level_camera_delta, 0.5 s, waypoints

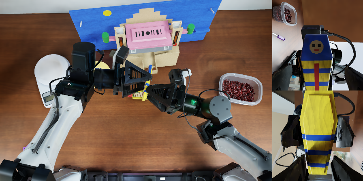R 29 610 219, -96 -16 24, -15 99 4, 31. L 18 604 251, 99 13 -1, 13 -99 -2, 78. Camera 895, -1 94 35, 100 1 0

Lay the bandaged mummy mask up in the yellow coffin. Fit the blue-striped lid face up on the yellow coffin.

R500500500500500500469 L500502505501497502501
